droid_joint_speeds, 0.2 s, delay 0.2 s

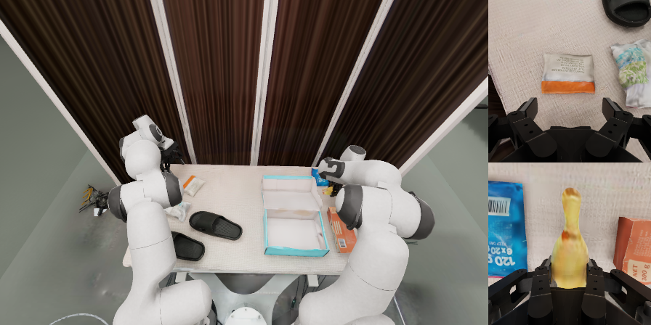R joints -12 30 -4 -109 3 139 20, 609 -418 79, 0 0 -100, -99 -13 0, 37. L joints 21 53 3 -62 -21 93 97, 660 432 118, -20 -43 -88, -91 41 0, 85. Camera -61 52 1060, 65 1 -76, 6 -100 3

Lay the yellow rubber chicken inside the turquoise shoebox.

[0.00, 0.01, 0.00, 0.00, 0.00, 0.01, 0.00, 1.00, 0.00, 0.00, 0.00, 0.00, 0.00, 0.00, 0.00, 0.00]
